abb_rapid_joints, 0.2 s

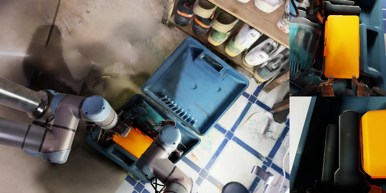R joints 94 -86 138 -142 -95 -1, 363 -122 22, 1 -9 -100, -11 99 -9, 75. L joints 32 -119 143 -122 -93 203, 256 83 132, 3 -13 -99, -99 -17 -1, 37. Camera 232 -101 1129, 20 20 -96, 70 -71 0
T_ROB_R: MoveAbsJ [94.2,-85.7,137.7,-141.6,-94.9,-1.5], vmax, fine, tool0;
T_ROB_R: g_MoveTo 74.8;
T_ROB_L: MoveAbsJ [32.3,-118.5,143.3,-122.4,-92.9,203.1], vmax, fine, tool0;
T_ROB_L: g_MoveTo 37.3;

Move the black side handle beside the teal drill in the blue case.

T_ROB_R: MoveAbsJ [94.2,-85.4,137.9,-142.1,-95.0,-1.6], vmax, fine, tool0;
T_ROB_R: g_MoveTo 34.5;
T_ROB_L: g_MoveTo 36.9;
